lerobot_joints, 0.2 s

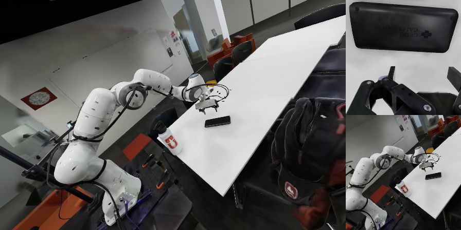R joints -11 59 11 -78 -7 143 -34, 750 -8 72, 11 9 -99, -55 84 2, 83. Camera 198 -602 615, 36 82 -44, 68 -56 -48
{"j1.pos": -10.6, "j2.pos": 58.6, "j3.pos": 10.9, "j4.pos": -78.4, "j5.pos": -6.8, "j6.pos": 142.6, "j7.pos": -34.0, "grip.pos": 100}

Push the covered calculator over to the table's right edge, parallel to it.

{"j1.pos": -7.8, "j2.pos": 66.6, "j3.pos": 8.9, "j4.pos": -68.3, "j5.pos": -6.9, "j6.pos": 140.8, "j7.pos": -30.5, "grip.pos": 100}
